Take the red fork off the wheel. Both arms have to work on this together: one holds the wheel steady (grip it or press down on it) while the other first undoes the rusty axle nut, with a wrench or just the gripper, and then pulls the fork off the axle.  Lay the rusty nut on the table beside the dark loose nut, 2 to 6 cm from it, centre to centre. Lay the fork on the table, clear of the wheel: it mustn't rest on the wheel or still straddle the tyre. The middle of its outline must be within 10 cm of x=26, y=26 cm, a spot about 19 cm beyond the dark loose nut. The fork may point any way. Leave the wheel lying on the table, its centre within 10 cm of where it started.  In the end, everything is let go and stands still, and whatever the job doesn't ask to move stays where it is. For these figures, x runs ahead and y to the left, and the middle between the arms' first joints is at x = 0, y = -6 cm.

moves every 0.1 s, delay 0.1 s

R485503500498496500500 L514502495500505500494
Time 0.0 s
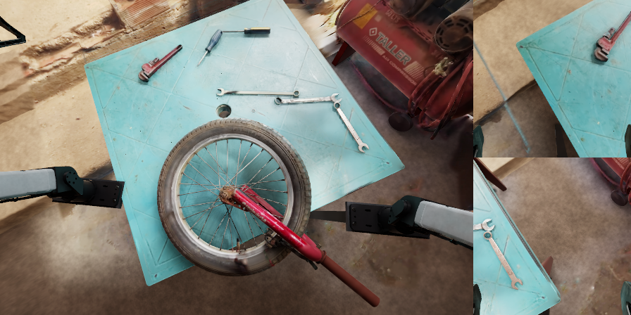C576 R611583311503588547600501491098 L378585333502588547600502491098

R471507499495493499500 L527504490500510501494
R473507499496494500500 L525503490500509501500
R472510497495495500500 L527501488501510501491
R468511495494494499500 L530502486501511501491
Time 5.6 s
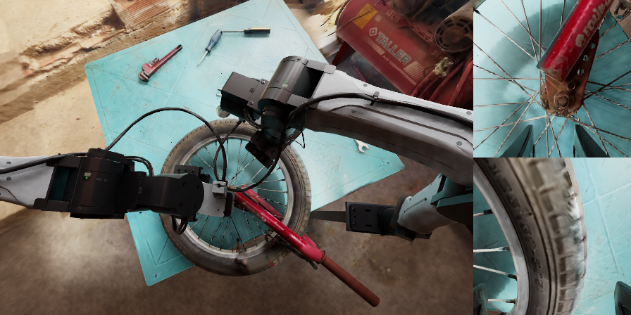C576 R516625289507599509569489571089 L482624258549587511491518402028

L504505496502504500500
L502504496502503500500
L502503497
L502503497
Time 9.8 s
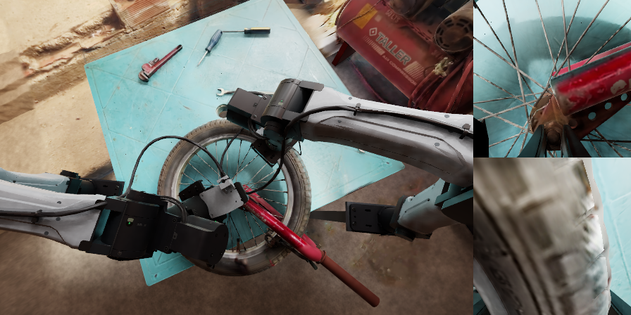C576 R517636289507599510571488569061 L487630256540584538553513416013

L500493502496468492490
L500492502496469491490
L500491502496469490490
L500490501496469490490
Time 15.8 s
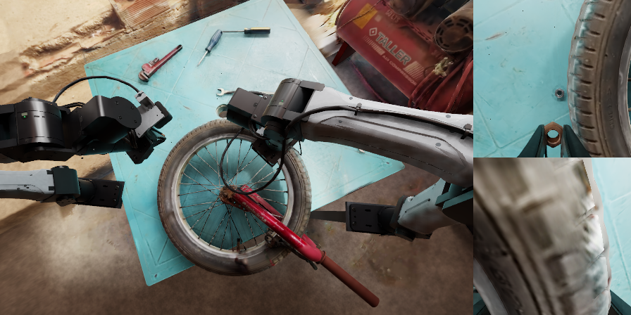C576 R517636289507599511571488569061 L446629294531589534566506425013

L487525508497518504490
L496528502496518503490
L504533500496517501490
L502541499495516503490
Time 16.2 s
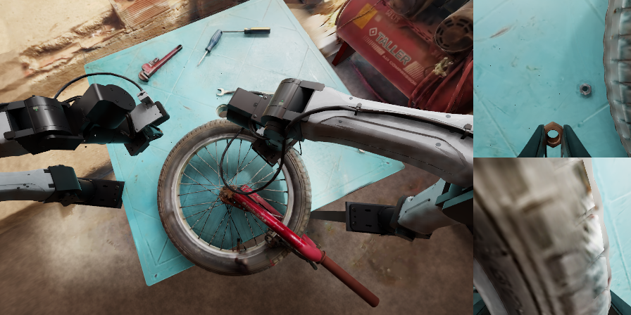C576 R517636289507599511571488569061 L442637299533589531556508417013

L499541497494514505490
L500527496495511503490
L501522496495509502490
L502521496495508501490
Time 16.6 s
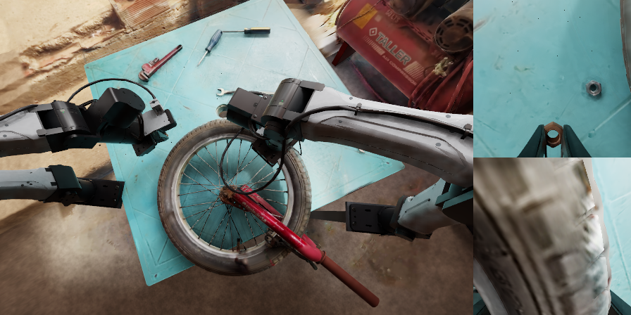C576 R517636289507599511571488569061 L442647300534590526546508412013

L502523496495507502490
L500522495494506503490
L501519496495505502490
L500517496495504501490
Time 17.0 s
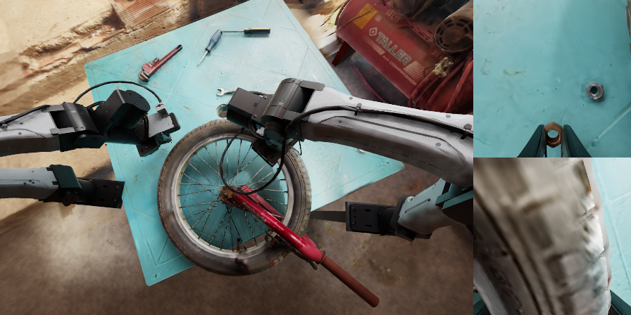C576 R517636289507599511571488569061 L442651300534591523543507410013

L500517496495504501490
L500517496495504502490
L500516496495504502490
L499513496496504501490
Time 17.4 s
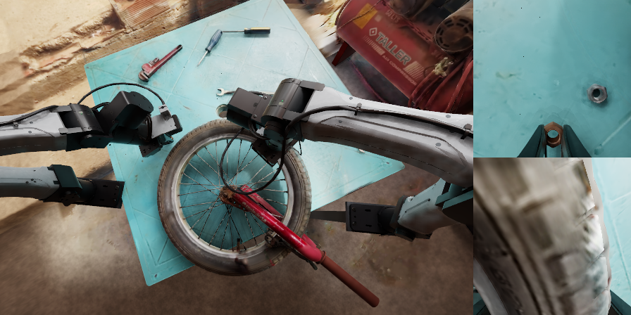C576 R517636289507599511571488569061 L443654300534591522541507409013

L499510496496503501490
L499509496496503501490
L499508497496502501490
L499508497496502501490
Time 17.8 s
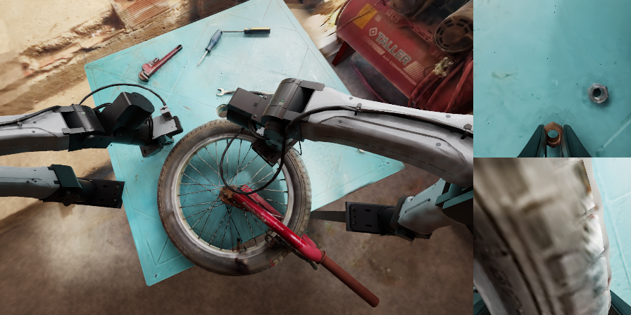C576 R517636289507599511571488569061 L442655300534592521540506408013

L500506497497502500490
L501504498498501500519
L500502499499501500519
L500501499499500500515
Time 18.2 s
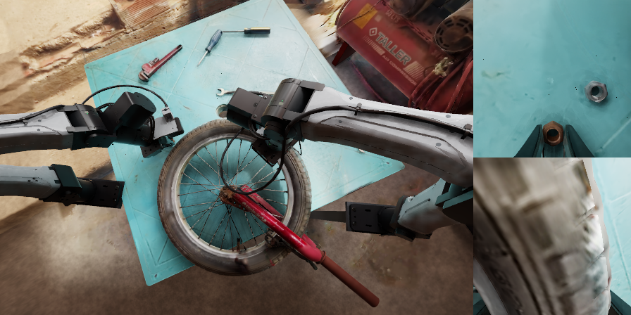C576 R517636289507599511571488569061 L442656299534592518538504408024

hold
hold
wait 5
L497486500
L494472499
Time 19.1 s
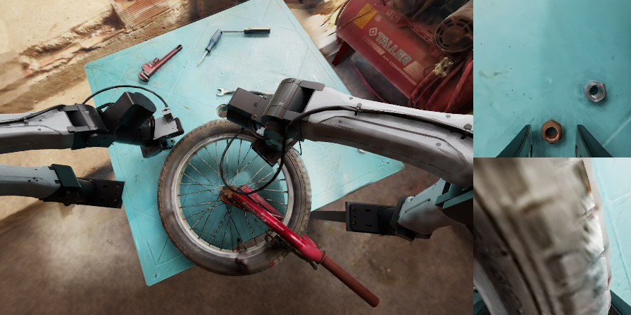C576 R517636289507599511571488569061 L442657298533593517538503408031

L495449502505503499500
L503429510510507496500
L509419510514513494500
L509419507516517496500
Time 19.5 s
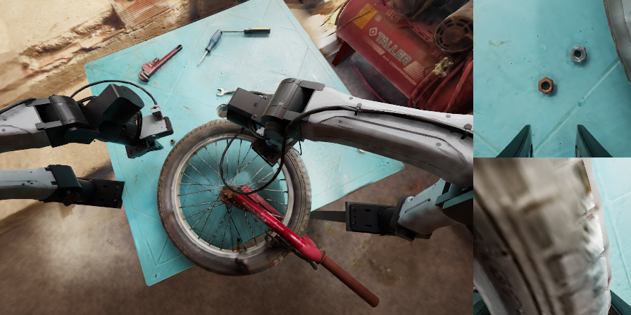C576 R517636289507599511571488569061 L437645295529595514535503406031

L522429494515521495500
L535439483513524493500
L541458477510522493506
L540472477507518494506
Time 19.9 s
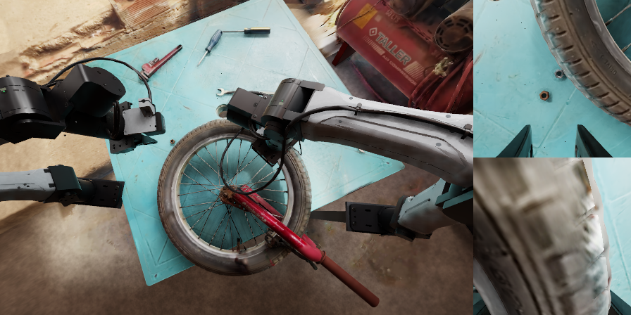C576 R517636289507599511571488569061 L443625292537591517515512402032

L539482478505514496500
L530484487504509496500
L531483487504508495500
L534484484504508494500
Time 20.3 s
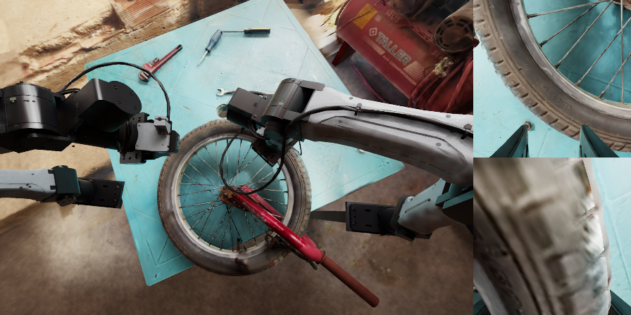C576 R517636289507599511571488569061 L453623284541590512499514401036

L540484478504509494500
L530486484504506495500
L530486484504505495500
L533485482505505495500
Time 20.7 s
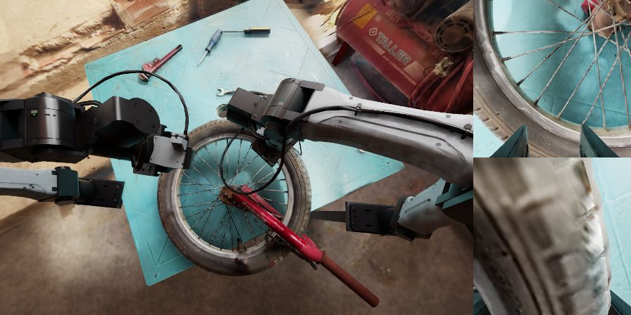C576 R517636289507599511571488569061 L462623277544589509488516402036

L540486476505507495500
L531487483504504495500
L530487483504504495500
L532485480505504494500
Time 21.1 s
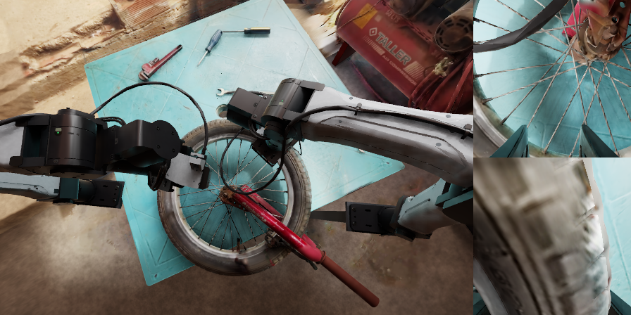C576 R517636289507599511571488569061 L471623270546588507480519404036

L539485473506506494500
L529487481505504495500
L529487481506503495505
L531486478507504494505
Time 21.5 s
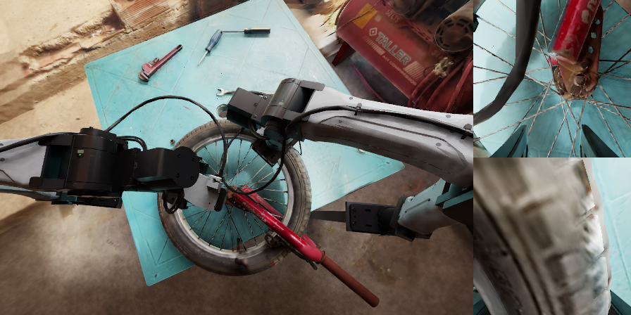C576 R517636289507599511571488569061 L480623262548587507473522406038

L537485471508506493500
L528487480507504495500
L528486480508504494500
L532485477509504493500
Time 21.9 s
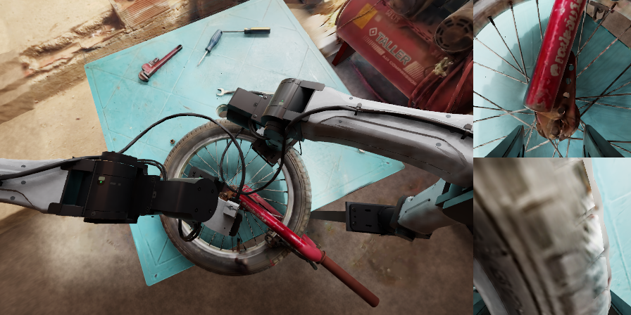C576 R517636289507599511571488569061 L488623254551586508467528410041

L536485470510506493500
L528487478509505495500
L528486480510505494500
L531485478512506494500
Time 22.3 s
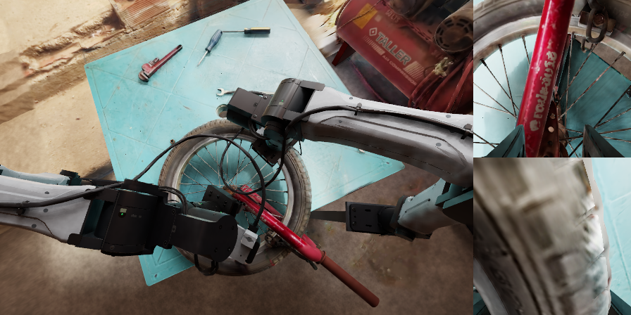C576 R517636289507599511571488569061 L496622246554584510462535414041

L535487472514508494500
L526490479511506495500
L527494483512507496500
L531494485512507495500
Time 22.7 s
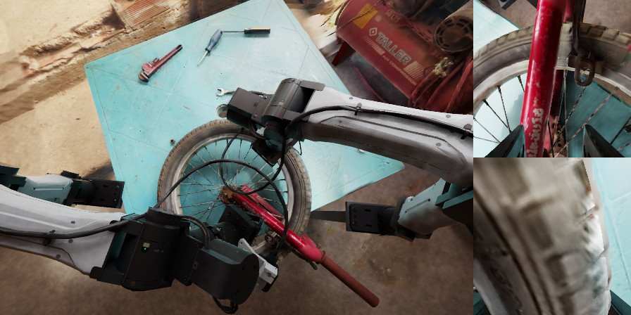C576 R517636289507599511571488569061 L505622238557581514457544421041

L533495483512508495500
L528497483511507496500
L520493489509505496500
L516493494507504497500
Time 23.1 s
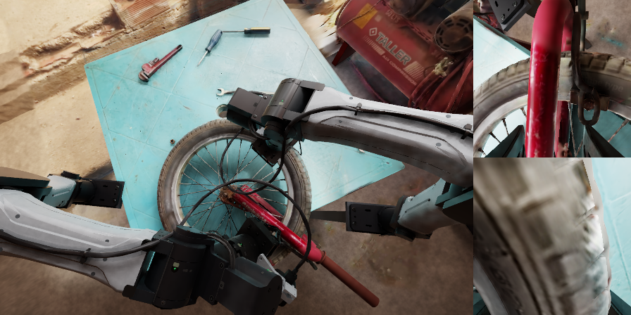C576 R517636289507599511571488569061 L514624233560578516452551429041

L515495497505503497500
L516498497504503497500
L514500497503503498500
L515497498503502497500
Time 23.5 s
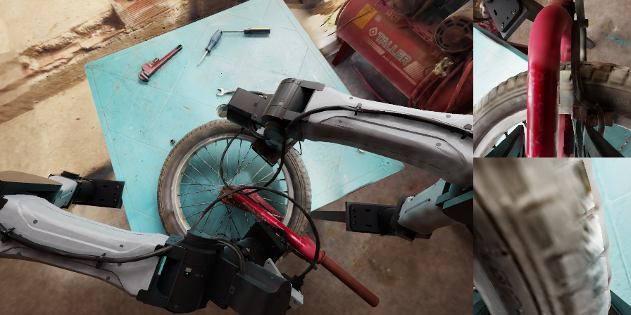C576 R517636289507599511571488569061 L517626232560578517449554433041

L515494497502502497500
L514494496502502496500
L514495496502502497500
L512495497501502497500
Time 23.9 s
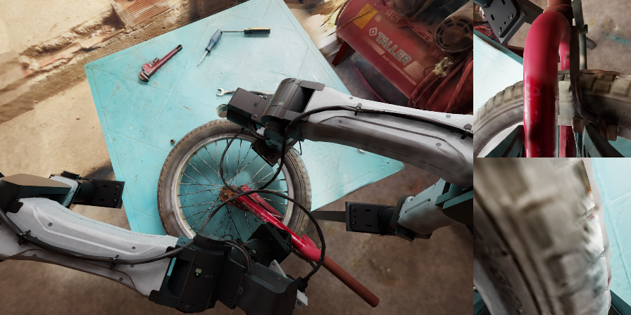C576 R517636289507599511571488569061 L519628232561578517448555435041

L510494498501502497500
L507492498
L507492499
L506493499
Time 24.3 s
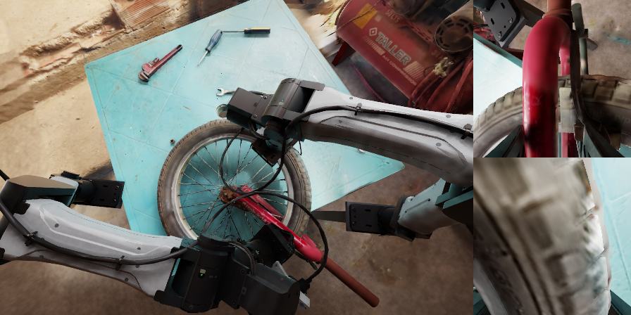C576 R517636289507599511571488569061 L520629231561577517447556436041

L506492499
L506493499
L504495499
L502498500
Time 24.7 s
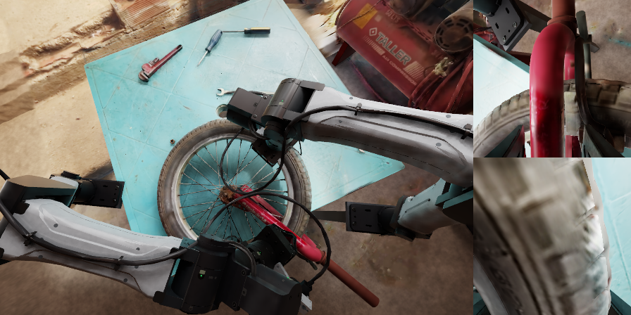C576 R517636289507599511571488569061 L522627231563576516448557436041

hold
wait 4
L505504502
L510508504
L513513506
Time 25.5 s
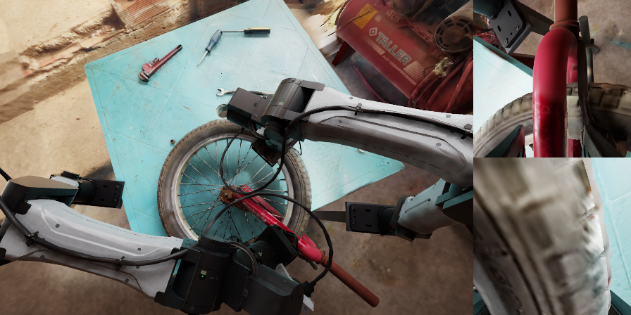C576 R517636289507599511571488569061 L524627231564576516448557436041

L513515507
L510512505
L509508502
L505503500
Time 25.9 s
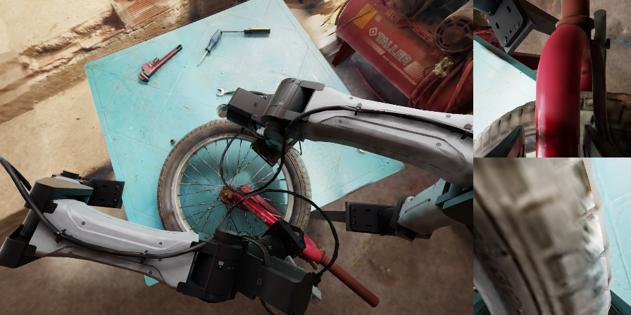C576 R517636289507599511571488569061 L527632233563576518448557436041

L503500499
hold
hold
hold
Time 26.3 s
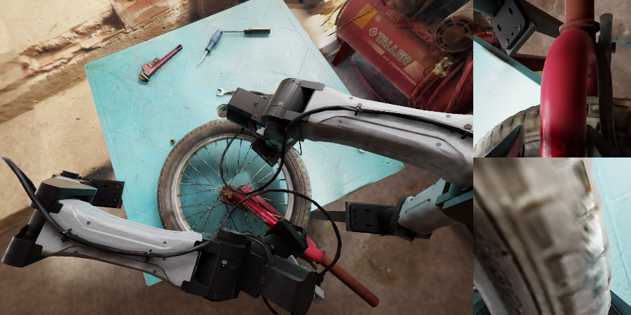C576 R517636289507599511571488569061 L528632233563575518449558437041

hold
L499501500499500501469
L499501500500500501469
L501498502500499499485
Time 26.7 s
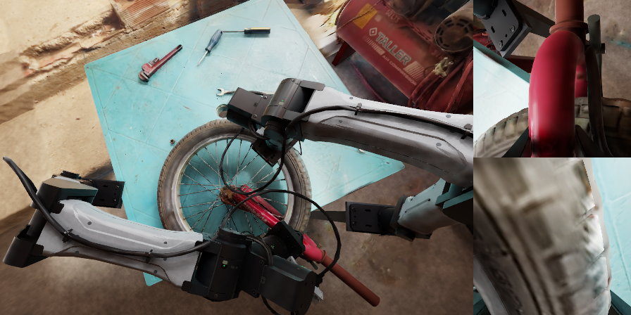C576 R517636289507599511571488570061 L528633232562577515447556436026

L501498502501499499485
L501498503501499499485
L501498502
L501498502
R498489498503501497490 L497490498503499497490
R496477495506501495490 L493482494506499495490
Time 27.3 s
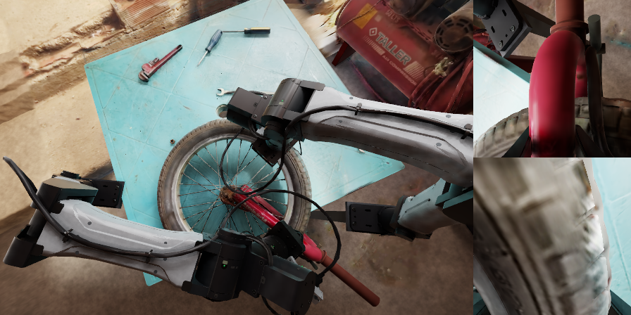C576 R517636289507599511571488570061 L528633232562577515447556436026

R495478497506501496490 L493483495506499495490
R493487499505500498490 L492486500505498497490
R495496500 L492488500502499498490
R496497500 L492488500
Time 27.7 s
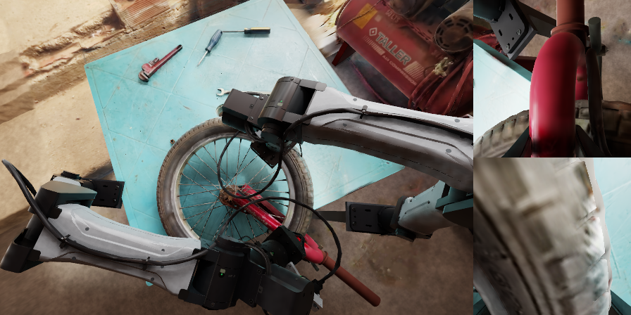C576 R517631288510598515570483569061 L528632231565574519449560439026

R495497500 L492488500
R495497500 L492488500
R496499501 L493489502
R497501501 L494490502
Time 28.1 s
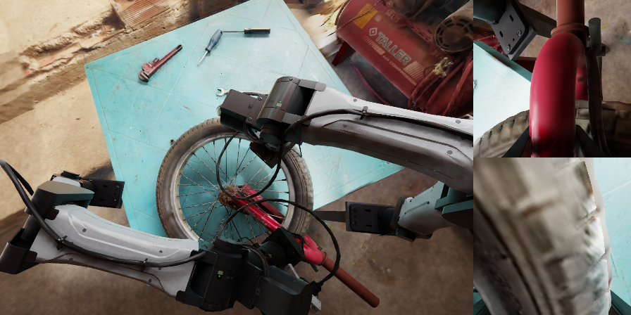C576 R516629288510598516569481569061 L527631231565573519448562441026

R499503500 L497489504499497498490
R500503500 L499488505499496498490
R501503500 L500488504499496497490
R502503500 L500488504499497497490
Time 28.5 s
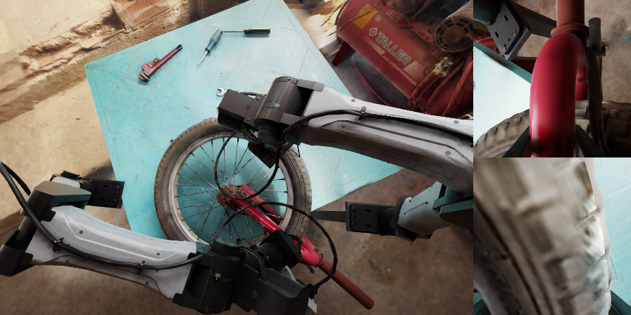C576 R516629289510598517569481570061 L526632230565574519447562442026

R502503500 L500489504499497497490
R502503500 L501490503499498498490
R502502501 L502491502
R502502501 L502492501
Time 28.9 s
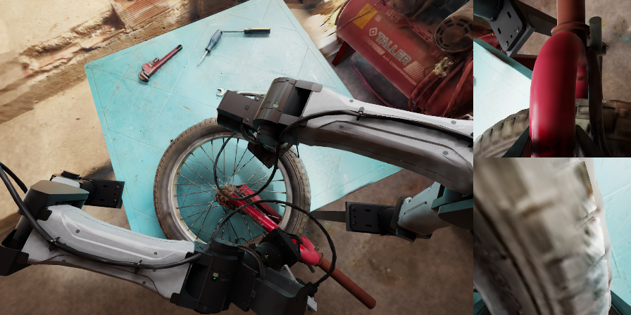C576 R515629288510598516570482569061 L526631231565574520448561440026

R502501501 L503492501
R502501501 L503493501
R502501501 L503493500
R502501501 L503493501
R502501500 L503493501
L503493500
L503493500
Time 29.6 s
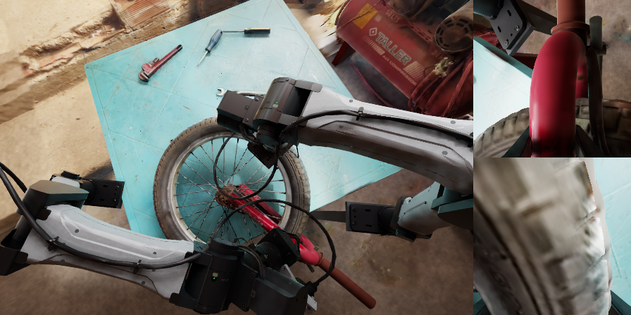C576 R515629288510598516571482568061 L525631231564574520449561440026

R502501500 L503494499
L503494499
L503494499
L503494499
L503495499
L502495499
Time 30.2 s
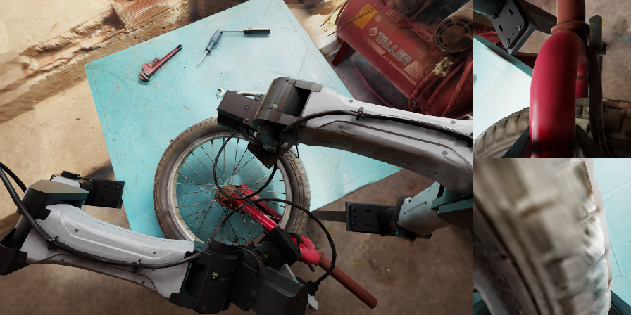C576 R515629288510598515571482568061 L526630231564574520450561439026

R501501501 L502496499
L501497499
L501497499
L501497499
R501501501 L501497499
R501501501 L501497499
R501501501 L501498500
R501501501 L501498500
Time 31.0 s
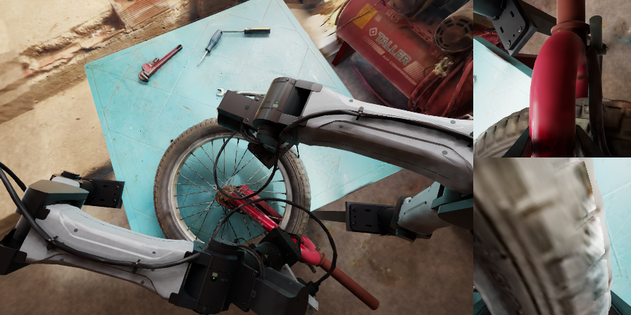C576 R516630288510598515571482568061 L526630231565574520450561439026

R501501502 L501498500
L501498501
L501498501
R500500499500500499490 L492498488501508499490
R500500496499500497490 L484498476501516499490
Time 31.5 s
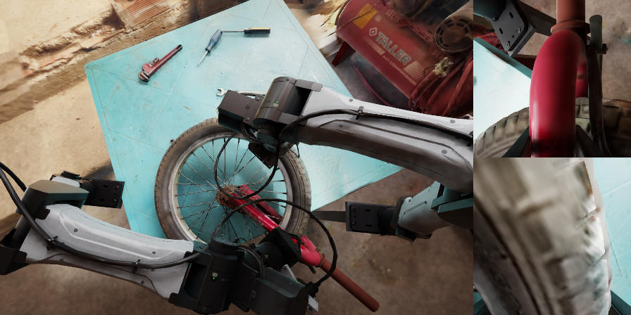C576 R516630288511598515571482568061 L526630231565574519449561439026

R499500496 L482500476501516500490
R496500495498500498490 L474501471502520501490
R494500495498500497490 L468500467502523501490
R494500496498499498490 L472499473500519501490
